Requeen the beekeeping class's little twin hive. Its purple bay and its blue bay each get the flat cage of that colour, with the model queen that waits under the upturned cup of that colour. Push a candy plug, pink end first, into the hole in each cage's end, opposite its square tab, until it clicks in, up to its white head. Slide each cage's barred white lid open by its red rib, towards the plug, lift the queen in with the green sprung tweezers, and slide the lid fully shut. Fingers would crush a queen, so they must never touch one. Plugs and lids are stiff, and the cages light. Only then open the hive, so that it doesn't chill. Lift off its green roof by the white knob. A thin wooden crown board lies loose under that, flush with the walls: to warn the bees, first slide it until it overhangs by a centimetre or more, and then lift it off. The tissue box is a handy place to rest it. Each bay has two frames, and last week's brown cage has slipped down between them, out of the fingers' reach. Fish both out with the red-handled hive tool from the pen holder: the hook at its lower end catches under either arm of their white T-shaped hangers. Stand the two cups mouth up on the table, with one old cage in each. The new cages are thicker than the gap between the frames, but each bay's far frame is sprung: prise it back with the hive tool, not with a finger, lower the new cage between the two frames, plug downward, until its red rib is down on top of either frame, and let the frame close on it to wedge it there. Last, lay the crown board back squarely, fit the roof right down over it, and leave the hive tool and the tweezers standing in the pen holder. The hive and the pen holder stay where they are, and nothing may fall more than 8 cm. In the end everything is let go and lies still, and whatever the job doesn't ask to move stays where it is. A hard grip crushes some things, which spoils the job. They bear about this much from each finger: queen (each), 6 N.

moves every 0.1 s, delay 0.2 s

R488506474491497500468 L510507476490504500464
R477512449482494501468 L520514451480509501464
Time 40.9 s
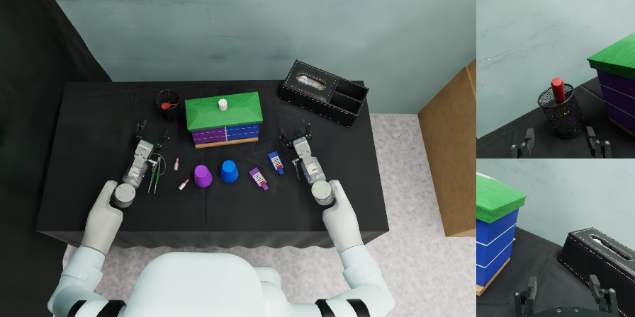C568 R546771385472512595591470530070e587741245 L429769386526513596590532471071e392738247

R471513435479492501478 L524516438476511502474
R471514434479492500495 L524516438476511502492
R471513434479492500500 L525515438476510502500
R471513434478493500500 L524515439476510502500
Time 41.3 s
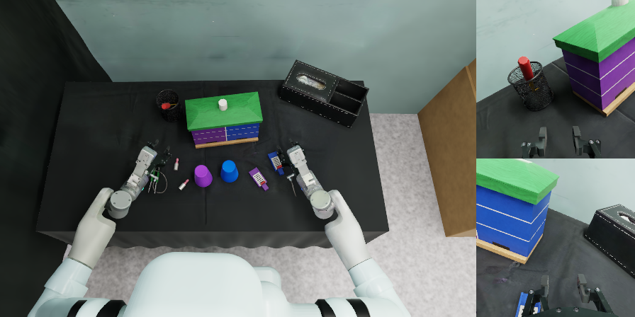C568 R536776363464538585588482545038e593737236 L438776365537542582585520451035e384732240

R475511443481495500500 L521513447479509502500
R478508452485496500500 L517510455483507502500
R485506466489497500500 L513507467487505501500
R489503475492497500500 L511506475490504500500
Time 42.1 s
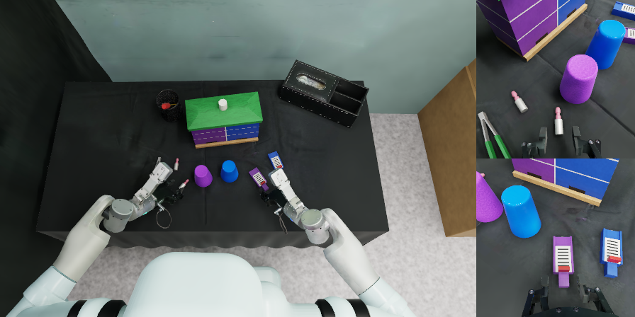C568 R523783334457564563583500556038e598732227 L448784337546571554576500435035e377725236

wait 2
R498510504 L503507502
R496521508 L505515506
R496524505 L506519507
R497518503 L506518508501499500500
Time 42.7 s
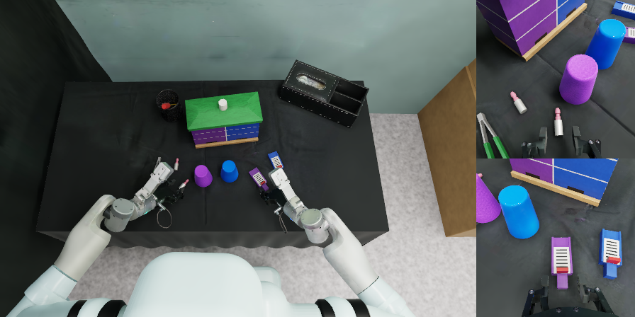C568 R523786335457564564583500556038e597733228 L449786338546571553576500435035e378726237

R498510501 L504514505
R499504500 L502510502
L499505501
L499502501
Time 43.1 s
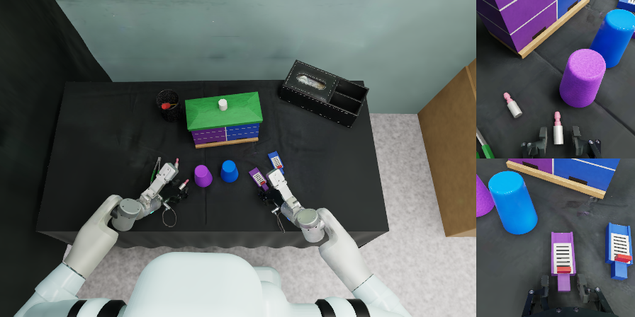C568 R522791336457564564583500556038e595735229 L451792340545571554576500436035e380729238

hold
hold
R500503499
R500504499
R500505499
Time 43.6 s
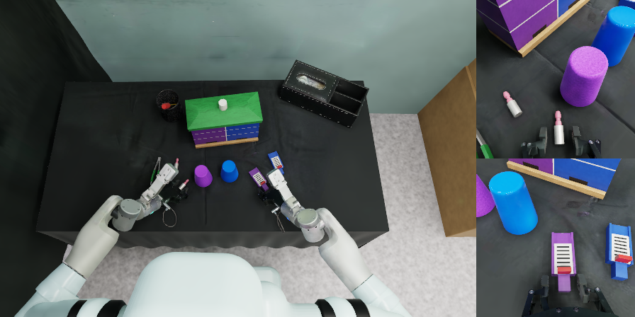C568 R522791336457564564583500556038e595735229 L451792340545571554577500436035e381729238

R500505499
R500505500
R500505500
R500505500
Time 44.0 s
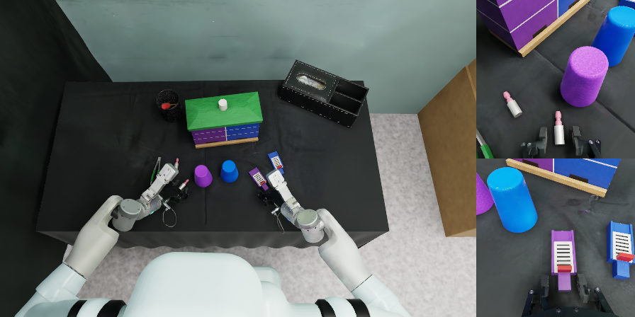C568 R522793336457564564583500556038e595735229 L451792340545571554577500436035e381729238

R500505499
R500506499
R500508498
R500500500500500500500
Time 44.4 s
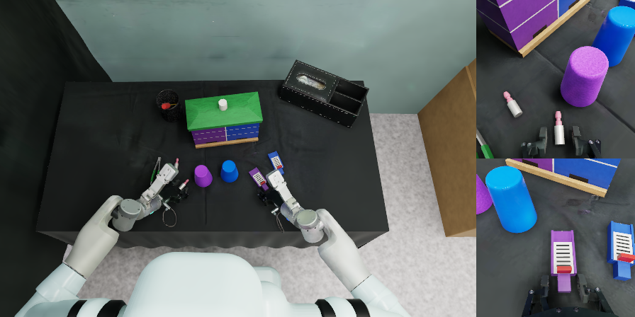C568 R522793337457563564583500556038e595736229 L450793340545571554577500436035e381729238

R500500500
hold
hold
hold
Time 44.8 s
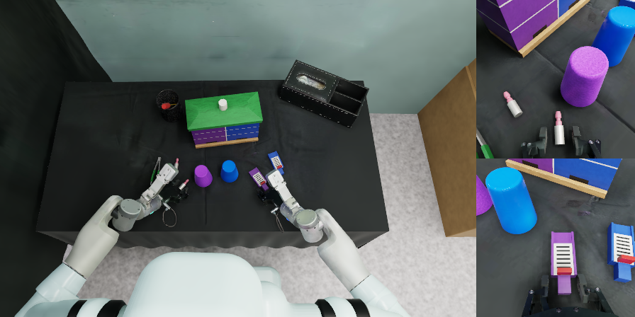C568 R522793337457563565583500556038e595736229 L450793340545571554577500436035e381729238

hold
L500501500
L500503500
L500504500
L500505500
L501505500
L501504499
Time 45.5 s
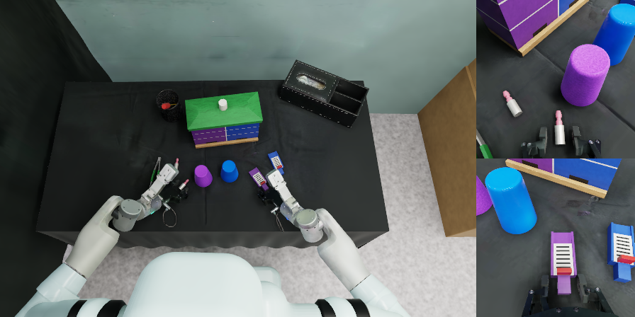C568 R522793337457563564583500556038e595736229 L450794340545571555577501436035e381729238

L500505499
L500506499
L500500500500500500500
L500500500
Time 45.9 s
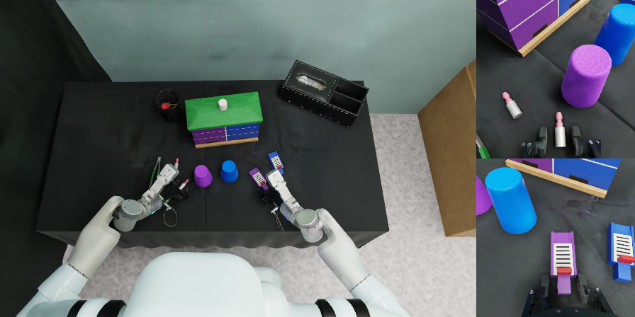C568 R522793337457563564583500556038e595736229 L451794341546570555577501436035e381730239

hold
hold
R501500498 L499500497
R501499495499500500500 L498500495498500500500
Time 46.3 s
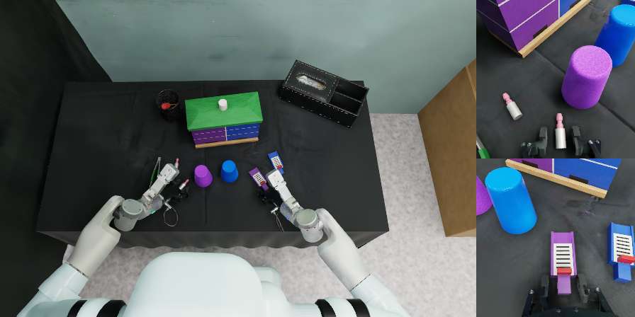C568 R522793337457563564583500556038e595736229 L451794341546570555577501436034e381730239

R501499496 L498500496
R501499498
R501499500500500499461 L500500499500500500466
R501499500500500499461 L500500499500500500466
R500498500500500500474 L500500500500500500478
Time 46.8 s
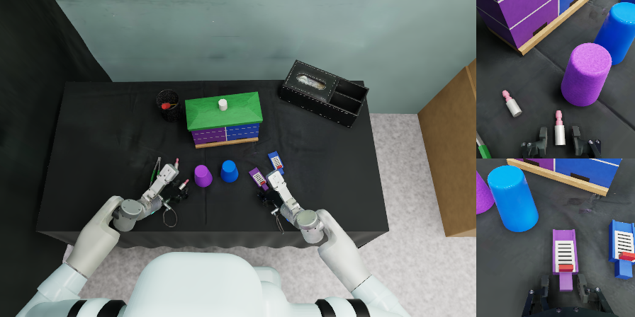C568 R522793336457564564583500556026e595735229 L450794340545571554577500436023e381730238

R499498501501500500485 L500499500500500500489
R499498501501500500485 L500499500500500500489
R500498501500500500485 L500500500500500500489
L500500500
hold
R500499502
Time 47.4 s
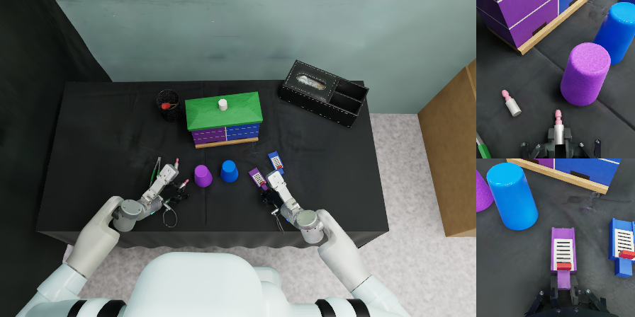C568 R522793336457565563583500556015e595735229 L451794340545571554577500436012e381730238

hold
hold
hold
hold
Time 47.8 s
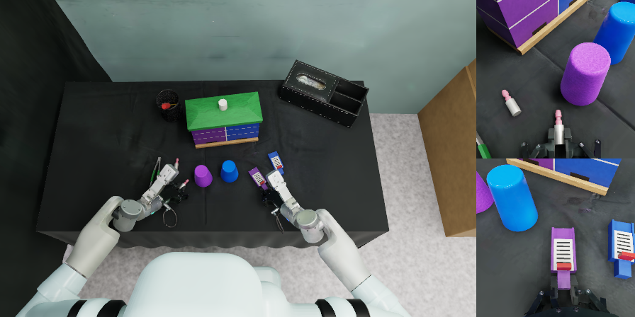C568 R522793336457564563583500556015e596734229 L450794340545571554577500436012e380728239

R496480490500496500490 L502485496499507501490
R491459479499492499490 L504470491498514502490
R480456463499483497490 L506474488500523503490
R471466450498475497490 L508490483500530503490
R466481454498470497490 L506500480499533502490
R463489465499467497490 L504499482500533501490
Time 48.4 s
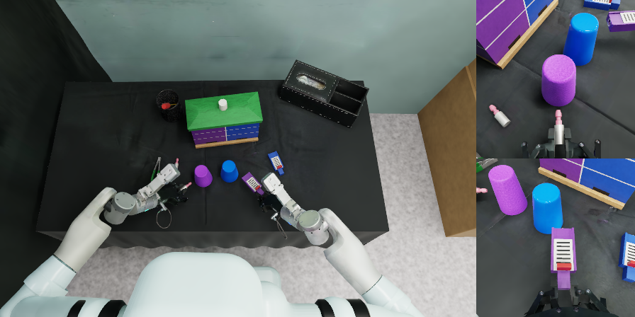C568 R514778322446567551569501573015e602728231 L455786333558573536553499415012e375722245

R462499484501467499490 L505500483501532499490
R463506499502467501490 L507502482502532497490
R464521521502469503490 L507509490501520497490
R464531537502470505490 L507514499500507499490
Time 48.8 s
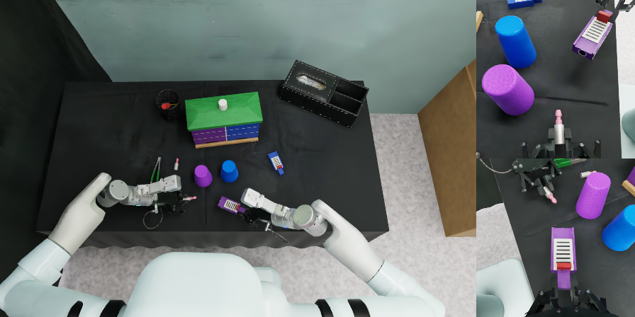C568 R499778311429568519527501596015e602726245 L457786324570572505508499400012e374718253

R478530531502482503490 L507517500
R490522518501494500490 L507517499
R497519503 L504511500
R499519499 L502505499
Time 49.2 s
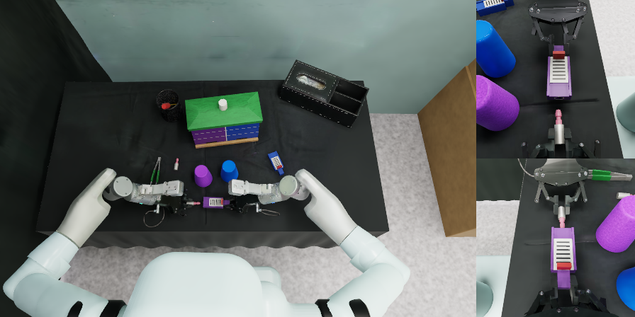C568 R489788322423564500500500600015e592733261 L460792323570571501502500400012e377721257

R500513499
R500507498
R500502499
hold
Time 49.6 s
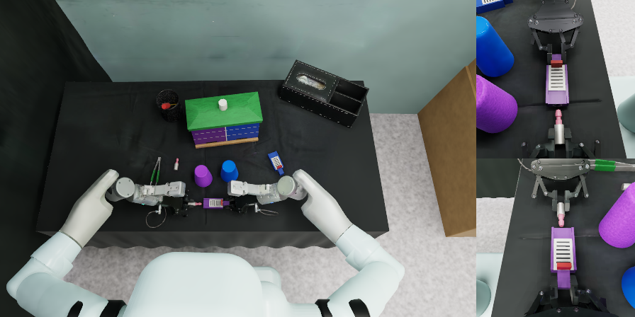C568 R489793322424565499499500600015e590734262 L460793323571571501502499400012e378722257

R500501499
R500501499
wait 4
L501501500500501500490
L502502501500502500490
L504500501
L505499501
L506499500
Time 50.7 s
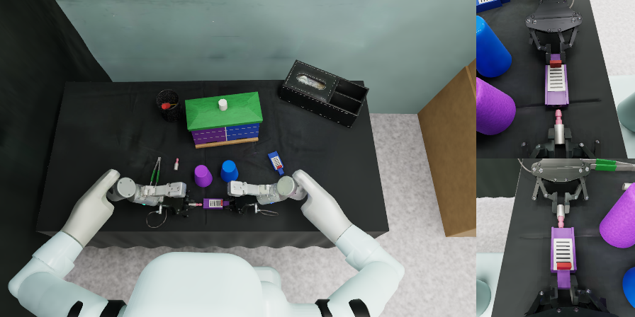C568 R489793322424565499499500600015e590734262 L461794323571571500500499400012e379722258

L506499500
L507499501
L508499500
L507499500
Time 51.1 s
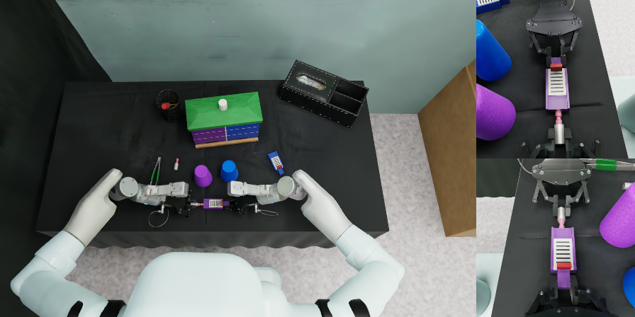C568 R489793321424565499499500600015e590734262 L463794323570571499500499400012e379723258

L507499500
L508499500
L507499500
L507499500
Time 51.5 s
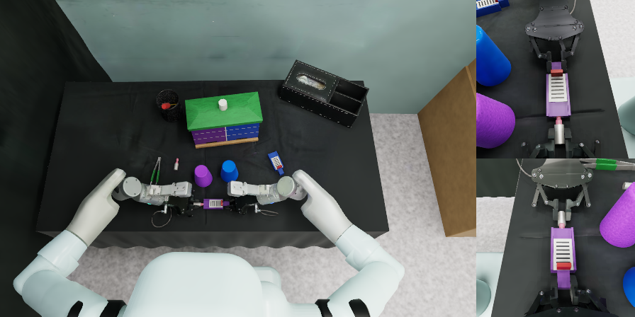C568 R489793321424565499499500600015e590734262 L465794323570571499500499400012e380724259

L507499500
L506499500
L503499500
L502499500
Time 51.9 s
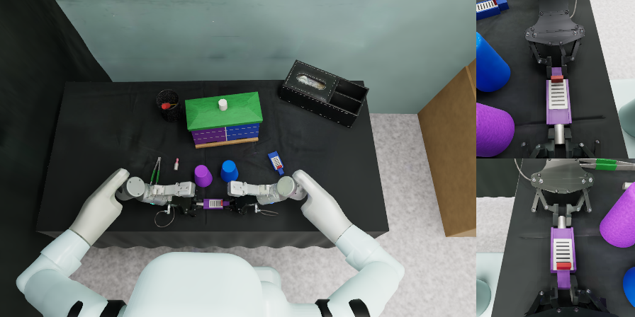C568 R489793321424565499499500600015e590734262 L467794323570571499500499400012e381725259

L502499500
L502499500
L502499500
L502499500
L502499500
hold
L502499500501501500523
L502499500501501500523
L501499500500500499519
L499500500500500500505
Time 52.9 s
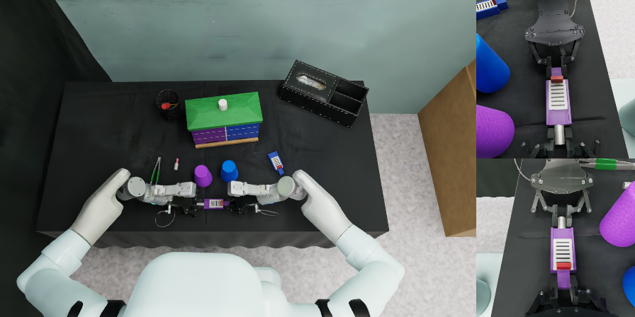C568 R489793322424565499499500600015e590734262 L468794323570571499499500400029e381725260

hold
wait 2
L500490500
L501480500
L513482501500500497500
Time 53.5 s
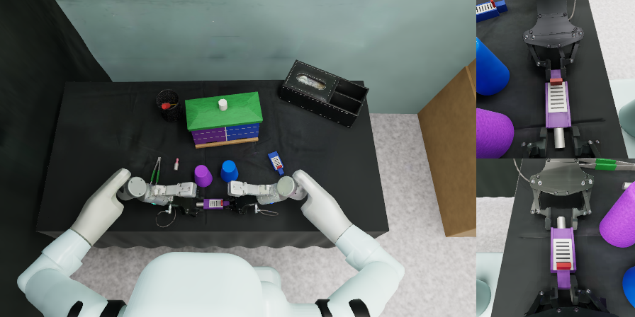C568 R489793321424565499499500600015e590734262 L468793323570571499499500400033e381725260

L523492501500499494500
L531499500500499493500
L532502499500500493500
L528503499499500494500
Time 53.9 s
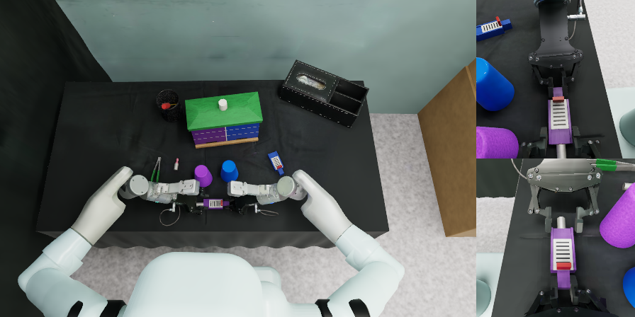C568 R489793321424565499499500600015e590734262 L476788324575566500500501400033e383726260

L524504499499500496500
L518504499
L515504499
L507503500
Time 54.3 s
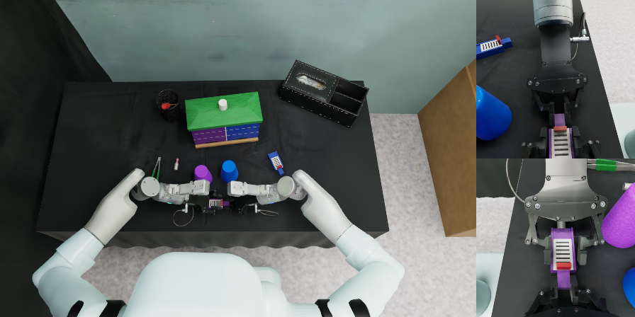C568 R489793321424565499499500600015e590734262 L486789323579561500499500400033e387730262

L502502500
L499502500500499501467
L499502500500499501467
L499501499500500500478
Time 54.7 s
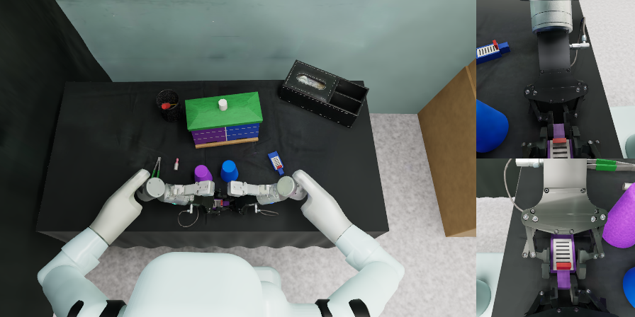C568 R489793321424565499499500600015e590734262 L488789323579562500500500400023e389731262

L499501500500500500484
L499501500499500500484
L499501500499500500484
hold
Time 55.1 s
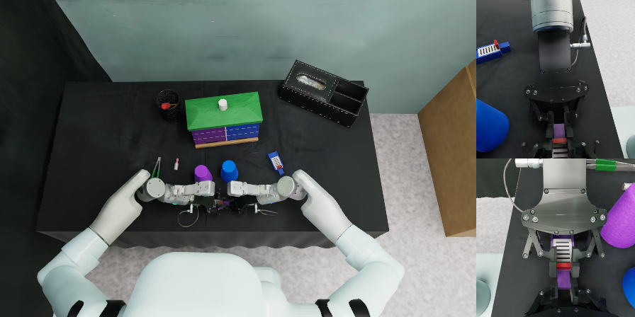C568 R489793322424565499499500600015e590734262 L488789323579561500500500400017e389731262

hold
hold
L495500500
L490500500
L487500500
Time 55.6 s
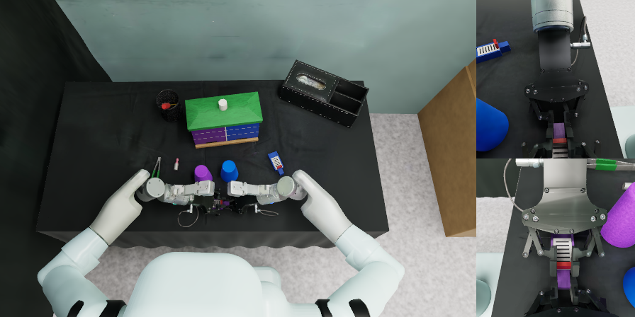C568 R489793321424565499499500600015e590734262 L487789323579561500500500400017e388731262

L487500500
L488500500
L489500500
L491500500
